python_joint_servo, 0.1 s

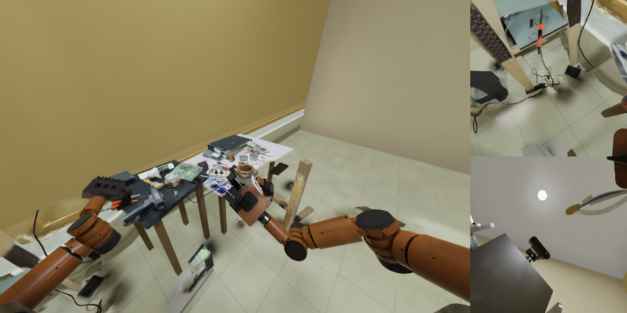R joints 147 -83 -14 54 -78 -67 124, 512 -45 302, -36 0 93, -15 -99 -6, 60, tips -91 -69 153, -124 -146 147, -86 -150 149, -37 -90 42, -19 -109 35. L joints 78 91 -90 -89 65 51 -43, 637 621 25, -14 21 -97, 57 82 10, 80, tips -93 67 155, -123 150 154, -99 170 152, -37 90 43, -19 109 35. Torso joints 417. Base. Camera 91 -1 657, 85 0 -53, 0 -100 0
right.servo_j([2.561, -1.454, -0.243, 0.940, -1.358, -1.177, 2.173])
right.gripper.move(0.060)
right.move_thumb(-0.091, -0.069, 0.153)
right.move_index(-0.124, -0.146, 0.147)
right.move_middle(-0.086, -0.150, 0.149)
right.move_ring(-0.037, -0.090, 0.042)
right.move_little(-0.019, -0.109, 0.035)
left.servo_j([1.365, 1.585, -1.577, -1.550, 1.127, 0.890, -0.746])
left.gripper.move(0.080)
left.move_thumb(-0.093, 0.067, 0.155)
left.move_index(-0.123, 0.150, 0.154)
left.move_middle(-0.099, 0.170, 0.152)
left.move_ring(-0.037, 0.090, 0.043)
left.move_little(-0.019, 0.109, 0.035)
torso.move(0.417)
base.move(0.000, 0.000, 0.000)

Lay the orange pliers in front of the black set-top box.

right.gripper.move(0.058)
right.move_thumb(-0.091, -0.068, 0.153)
right.move_index(-0.123, -0.146, 0.147)
right.move_middle(-0.087, -0.151, 0.149)
right.move_ring(-0.038, -0.091, 0.042)
left.servo_j([1.374, 1.576, -1.569, -1.540, 1.135, 0.890, -0.766])
left.gripper.move(0.079)
left.move_index(-0.123, 0.149, 0.154)
left.move_little(-0.018, 0.109, 0.035)
